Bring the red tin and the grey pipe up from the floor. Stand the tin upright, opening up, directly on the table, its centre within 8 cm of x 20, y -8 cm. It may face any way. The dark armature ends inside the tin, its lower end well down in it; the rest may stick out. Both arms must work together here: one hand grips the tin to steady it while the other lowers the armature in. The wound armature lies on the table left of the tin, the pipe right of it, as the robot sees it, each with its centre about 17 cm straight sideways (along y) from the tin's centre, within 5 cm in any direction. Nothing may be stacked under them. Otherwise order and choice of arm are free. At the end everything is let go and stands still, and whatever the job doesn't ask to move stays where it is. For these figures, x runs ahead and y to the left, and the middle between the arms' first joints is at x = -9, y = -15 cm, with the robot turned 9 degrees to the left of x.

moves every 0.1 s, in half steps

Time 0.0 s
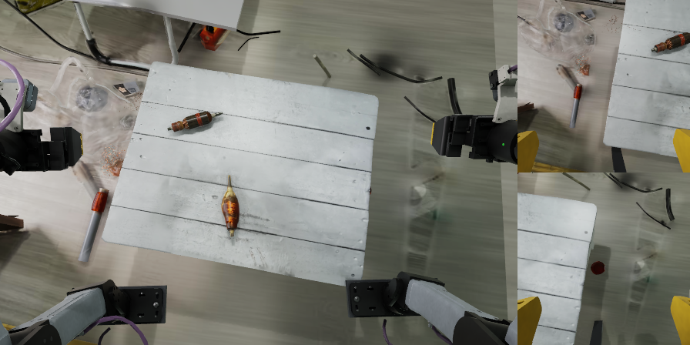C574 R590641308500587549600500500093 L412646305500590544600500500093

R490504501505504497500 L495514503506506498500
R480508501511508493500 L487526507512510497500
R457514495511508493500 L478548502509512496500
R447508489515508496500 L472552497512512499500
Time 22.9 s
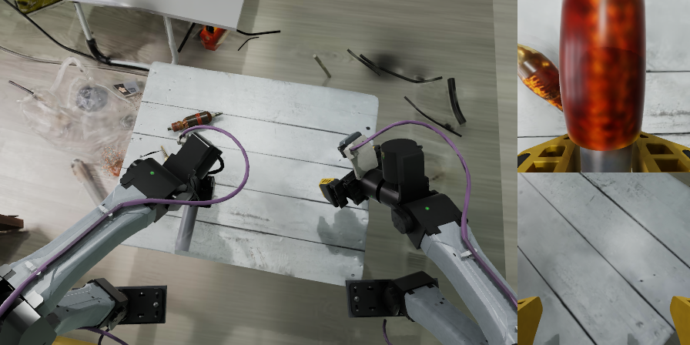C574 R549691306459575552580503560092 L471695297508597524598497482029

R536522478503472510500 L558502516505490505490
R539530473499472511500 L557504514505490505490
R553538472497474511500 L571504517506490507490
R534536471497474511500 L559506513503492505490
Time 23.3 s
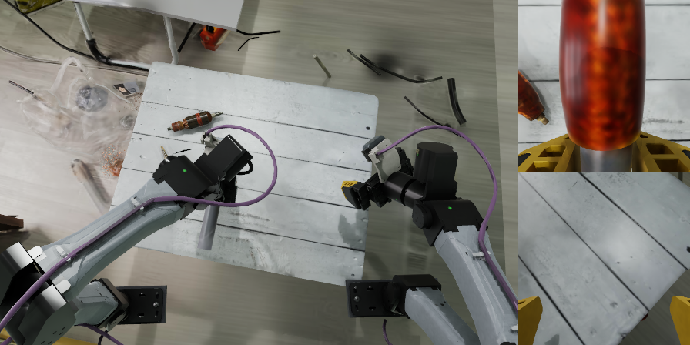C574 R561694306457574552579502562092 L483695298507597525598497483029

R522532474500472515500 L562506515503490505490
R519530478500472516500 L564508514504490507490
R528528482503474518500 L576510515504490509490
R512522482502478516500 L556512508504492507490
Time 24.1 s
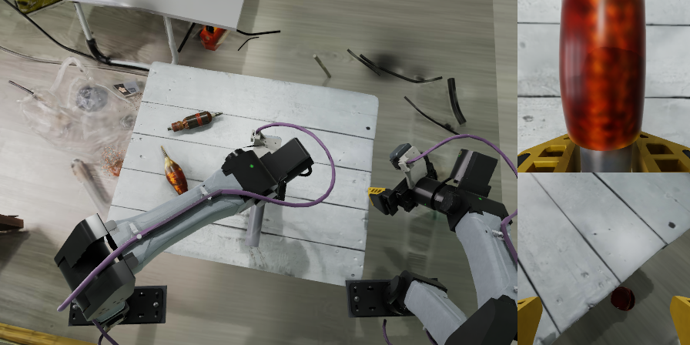C574 R575700305451571550574503567092 L507696299507596526599497485029

R509484512516482514500 L552522507502494508490
R513488509517482516500 L550524510503492510490
R526492512517486516500 L570528515503494510490
R529500509517486516500 L578538513503494510490
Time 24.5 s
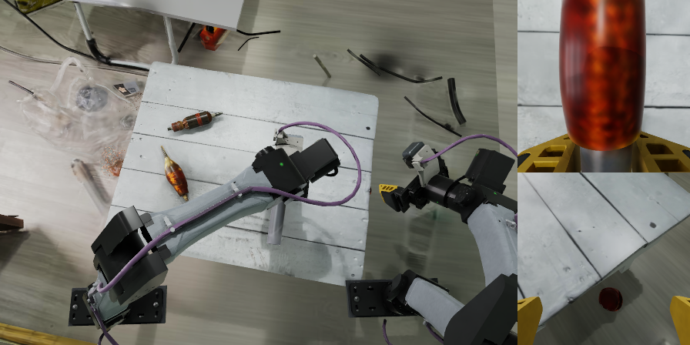C574 R581700307450568553573500569092 L518697300507596525599497485029

R527504507519484518500 L574546507501496512490
R520504505517484518500 L554546509501494512490
R522510505520484520500 L544554511503494512490
R528512505522484521500 L539562515503494512490
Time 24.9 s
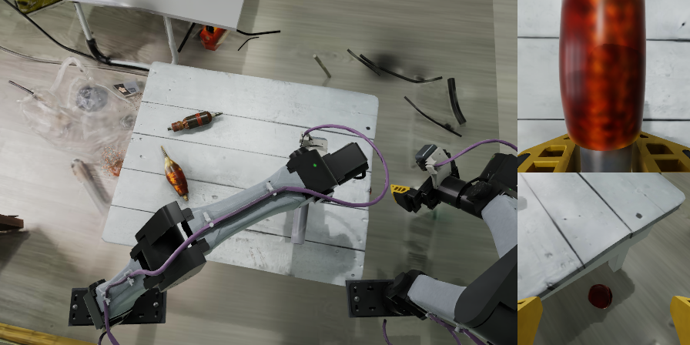C574 R589704308447565555571498570092 L530703301506597525599497486029

R533522508525486524500 L550564526507494504490
R533528508526486526500 L558566532510494497490
R512512505525486523500 L538550525510496497490
R512516515531486517500 L534540526511496495490
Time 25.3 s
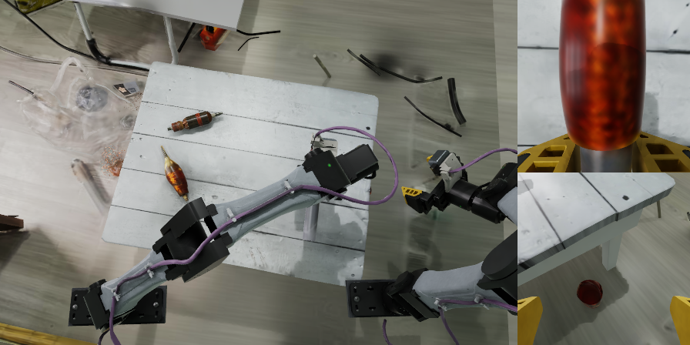C574 R597710308443560556569497573092 L536710303506597525599497486029

R519520524539488515500 L534532528513496493490
R522538529541490516500 L530536527511496495490
R521548532545492515500 L523544525510496497490
R506546530546492517500 L506544531509500504490
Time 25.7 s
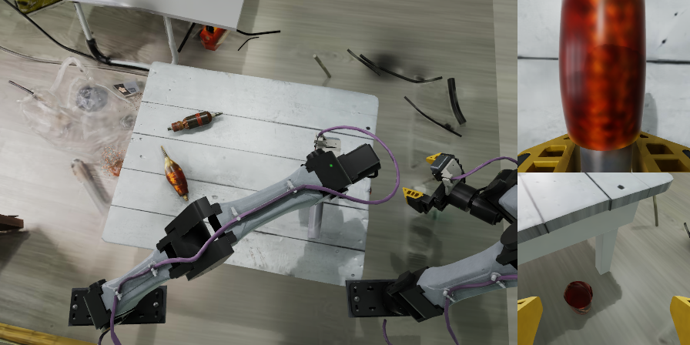C574 R601719311438552559566492575092 L539712305509596526599494487029

R497544528544492519500 L497542542510502506490
R482544525541490522500 L484558535505504511490
R469544525540490525500 L472576526500504516490
R460544523538490525500 L475570521500502515528
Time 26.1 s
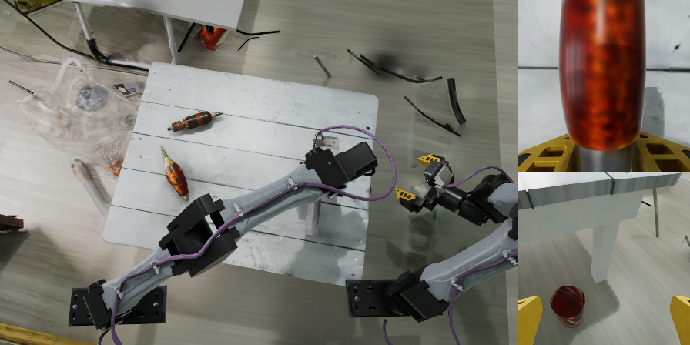C574 R599730313432541561563488577092 L538716307508596526599496486030

R454542520536490526500 L479560516501502512528
R456542520530494529500 L486532493499500511524
R461540516525498533500 L489514472496498509500
R465544509519500534500 L483486465495498512500
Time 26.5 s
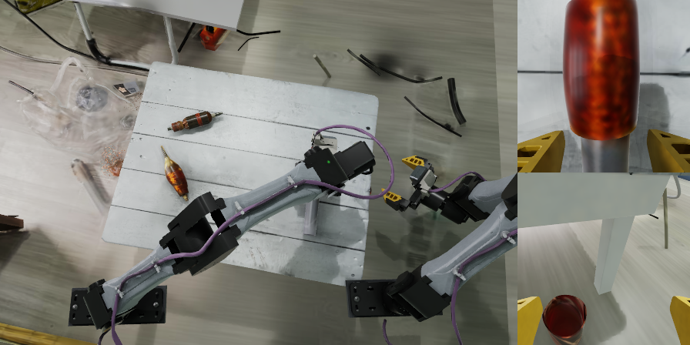C574 R594740316427531561560486579092 L538717307507596526599497486055

R464546503513502534500 L478458462495498512500
R464544497511502532500 L467438453495498512500
R463542493508500529500 L462418450498496509500
R472526495509500525500 L469424461499496504500
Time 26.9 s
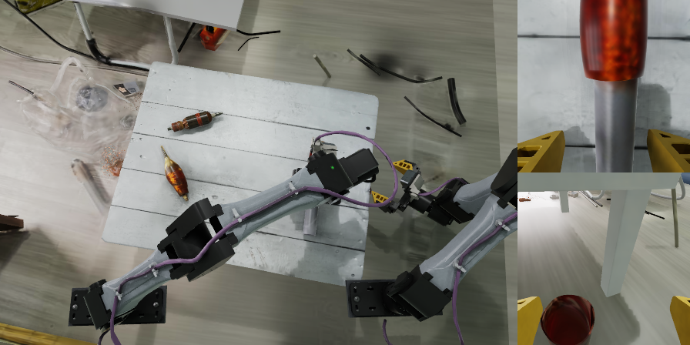C574 R590750316425526560560490579092 L535711301502597523599501486055

R476524494508500523500 L457432462502496506500
R477522490506502523500 L450454466501496510500
R476524486504502524500 L444470467500496515500
R468518473496502524500 L460480480503496512500
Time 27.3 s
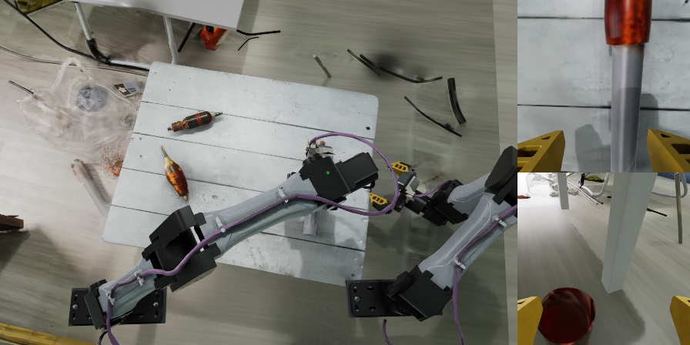C574 R590754316424525560560490579092 L531703296501598522599502486055

R465510468492500523500 L472486489504496509500
R464504464487500522500 L478492495504496507500
R466504464487500520500 L479494499504496507500
R464504464487500522500 L486492502505498505500
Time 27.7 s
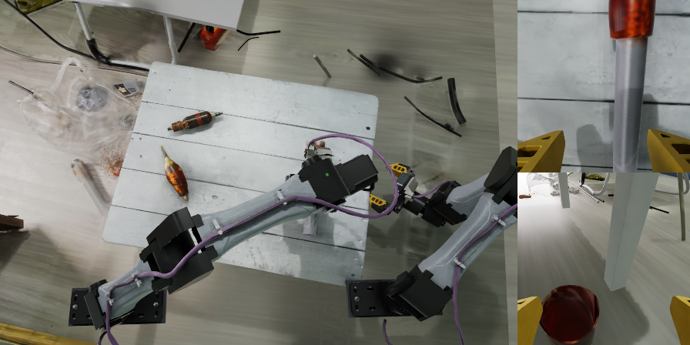C574 R590756316424526560560492579092 L530702295501598522599502487055

R467502467489500521500 L491488504505498503500
R467500469491502521500 L495486505506498500500
R467500467491502521500 L500482508506500498500
R467500469491502521500 L505480511507500496500
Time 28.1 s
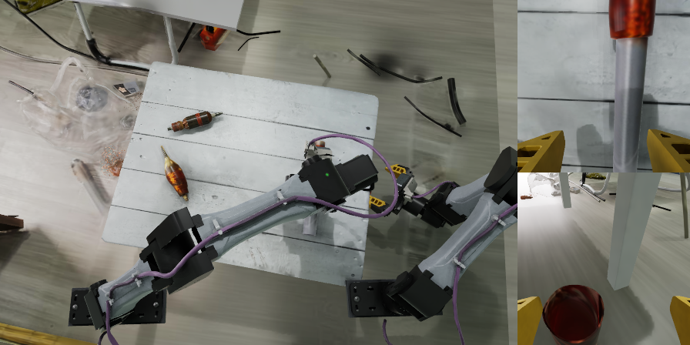C574 R589756314424526560560494580092 L530702295501598522599502487055

R471500475495500520500 L507478511507500494500
R474500478496500518500 L507480511507500494500
R473500476496500518500 L507480511507500494500
R473500476496500518500 L507480511507500494500
R473500476496500518500 L507480511507500494500
R473500476496500518500 L507478511507500494500
R473500476496500518500 L506480509507500494500
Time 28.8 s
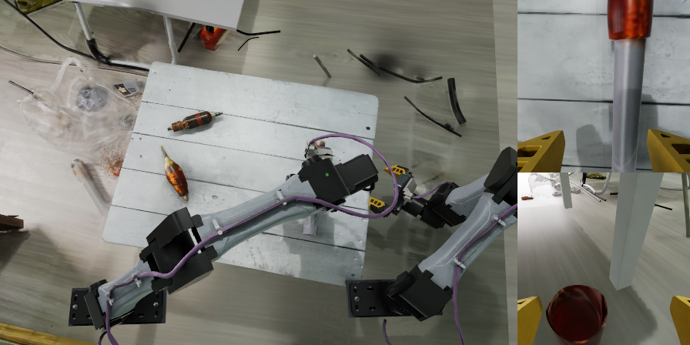C574 R588756314424526559560495580092 L530702295502598522599501487055

R473500476496500518500 L506482507505500497500
R474498478494500518500 L506484507
R479492485498502517500 L503488505
R488488493501502512500 L499492504
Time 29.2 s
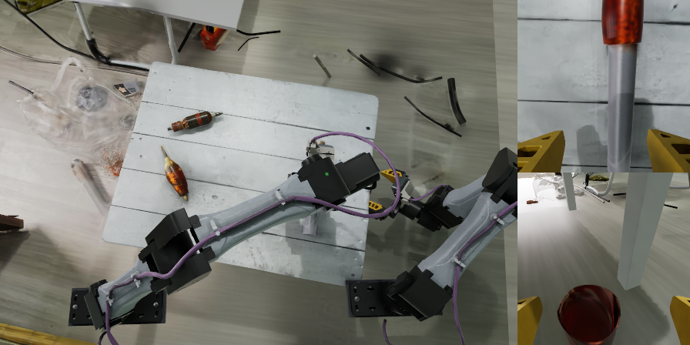C574 R586757312423525559560499580092 L531700296504597523599500487055

R493488496501502510500 L497496505
R495490497502502508500 L497496505
R495492497502502508500 L497496503
R495492497502502508500 L497496503
R495492497502502508500 L497496503
R495492497500502508500 L497496505
R495492497500502508500 L497496505
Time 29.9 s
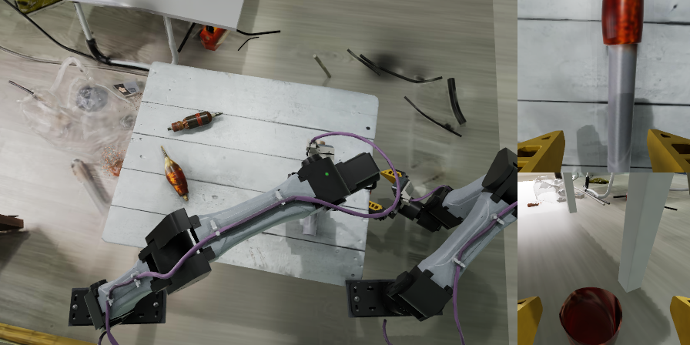C574 R586757312423524559560499580092 L531700296504597523599500487055

R495494497500502506500 L497496505
R495494497500502506500 L497496503
R495494497 L497496503
R498494499 L497498503
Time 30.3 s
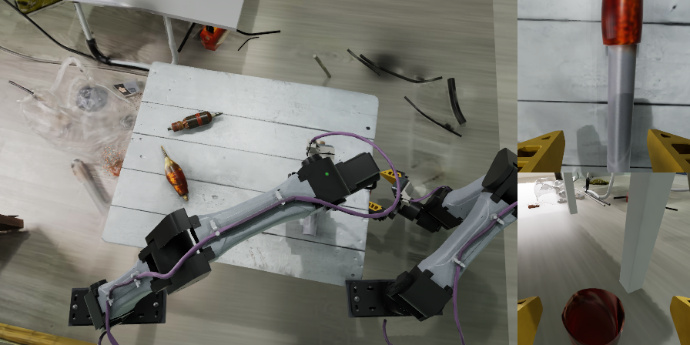C574 R586757312423523559561500580092 L531700296504597523599499487055

R498494501 L495498503
R498496501 L495498503
R498496501 L497498503
R498496501 L497498503
R498496501 L495498503
R498496501 L495498503
L497498503
L497498503
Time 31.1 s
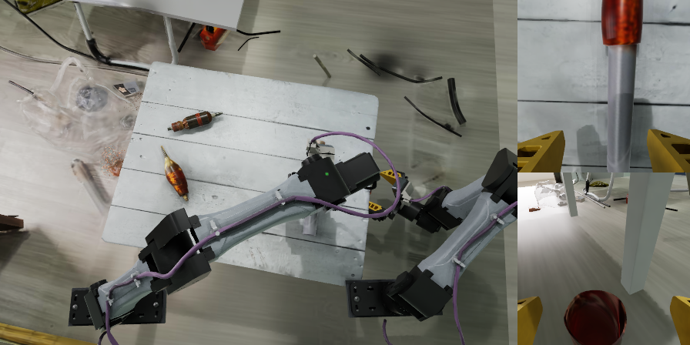C574 R585756311422522559561502579092 L531700296504597523599499487055

L497498503
L495498503
R491516498 L490486517504508499538
R482532496501498502500 L485476531505514497538
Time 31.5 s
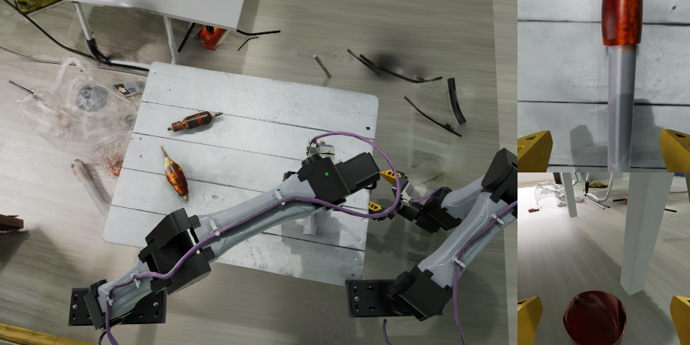C574 R585757311422521559561502579092 L531699296504597524599500485082

R475550498 L480478528498522494519
R476560504 L473486522490526492500
R486558516505500497500 L464500522487530497500
R494554524509502494500 L460508523487534499500
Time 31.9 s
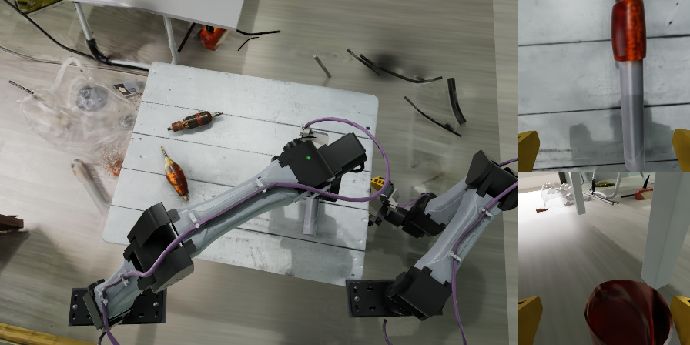C574 R578766309420519558559506580092 L526694302509597522597497476092

R504560532505504486500 L454510531490538503500
R507576527494506479500 L448506536492540502500
R514566529493508475500 L436504531489542507500
R521554534495510474500 L425504520485542512500
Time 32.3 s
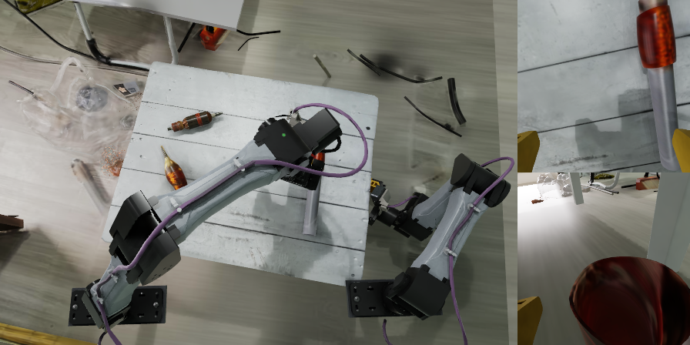C574 R576775309421523557560507580092 L517694309509598518593498462092

R523538533498508478500 L437508504485536512500
R522526529501506481500 L437502504485538512500
R521518524502506485500 L434494507482540511500
R515496519509502494500 L431488522486542508500
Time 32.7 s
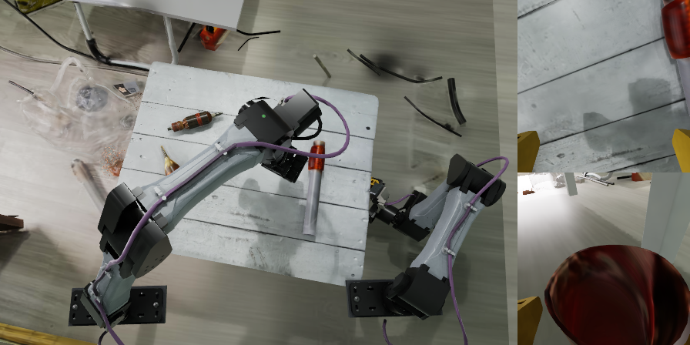C574 R577777311423526558562506578092 L508693314506599514586502448092

R508480516515498502500 L431480537489544505500
R508480514515498502460 L438488541491546504500
R508482516513498501460 L442502538489548505500
R510488516510500497460 L442516532486548508500
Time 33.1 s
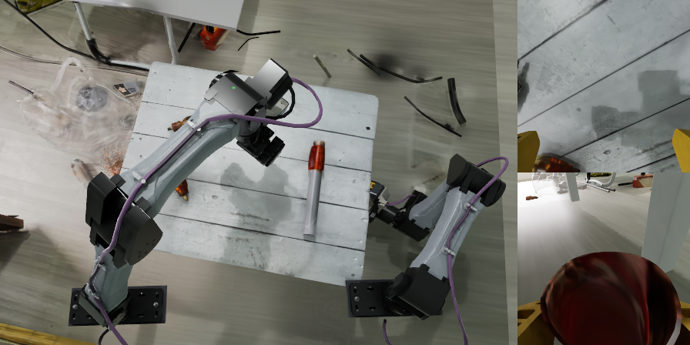C574 R576776311422523558561506579065 L497689323506599513575504434092

R512492515510500497460 L440526532484548508500
R512492515509500496460 L441528534484548508500
R512492515509500496460 L439536537482548509500
R516468506505502497490 L439544535480548511500
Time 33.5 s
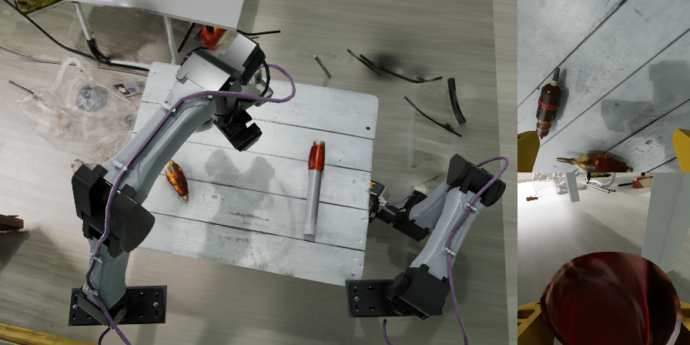C574 R576776311422523558561506579065 L487686332505599513562507422092

R520444499503504497490 L441546534480546511500
R528430495500504492490 L439548535483544515500
R542424501498506484490 L435550536488540518500
R544438509499504480490 L442552530489534520500
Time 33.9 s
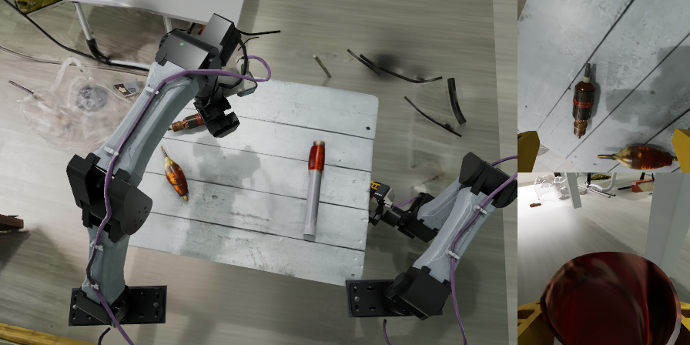C574 R578766309423524559562507578065 L477686340503599513547510412092

R540442502495502481490 L447568535492532519500
R533442493492500484490 L452584546494530518500
R529446490492500486490 L460588544495526514500
R531442492495498487490 L472606536494520510500
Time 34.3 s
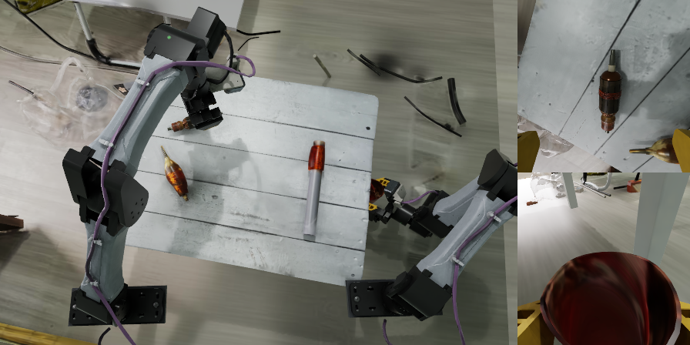C574 R582758308425529559563505577065 L470689346498599516536515408092

R527446491495498487490 L483614523494516508500
R524450490493498489490 L493614514491514504500
R516464492494498491490 L504586507492508500500
R513480495496498493490 L511558501493502496500
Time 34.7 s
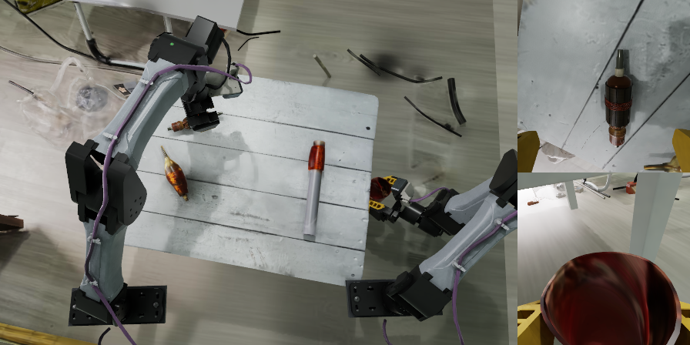C574 R584751308425531559563504578065 L469696348497599516531516406092

R509488504498498494490 L507552496489500497500
R512490513503498495490 L504554491487500499500
R514488521507500496490 L503552489487500499500
R515486525510500497490 L503552489487500499500
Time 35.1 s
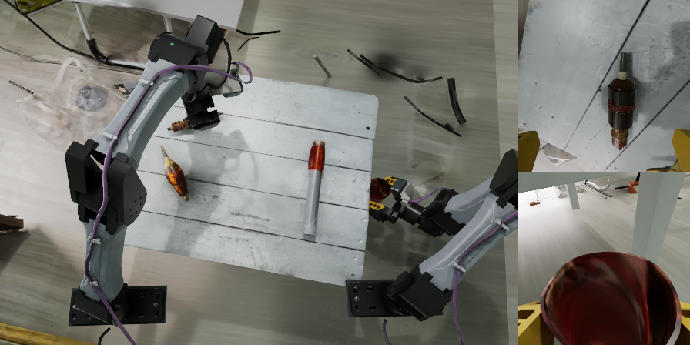C574 R584751307425531558563505578065 L469696349497598518531517407092

R516486529512500497490 L503552489487500499500
R515484535516500498490 L503552489487500499500
R515486533516500498490 L503552489485500500500
R513488527512500499490 L501548489487500499500
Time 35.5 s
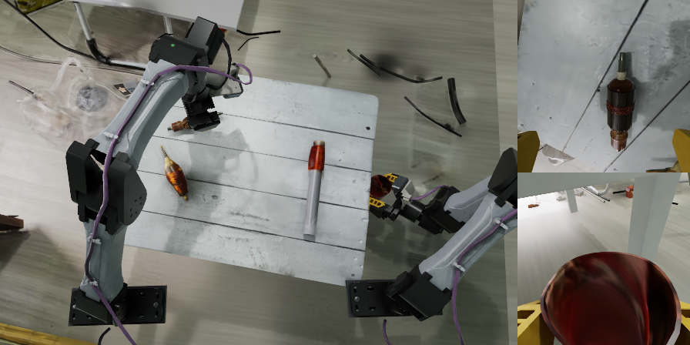C574 R584750310425529559562503578065 L469697348497599517531517407092

R514490521510500497490 L504544491487500499500
R510492516508500498490 L504544493489500499500
R510492514508500498490 L504544491487500499500
R509492512506500498490 L504544491487500499500
R509494512506500498490 L504544491487500499500
R509494512505500497490 L504544493489500499500
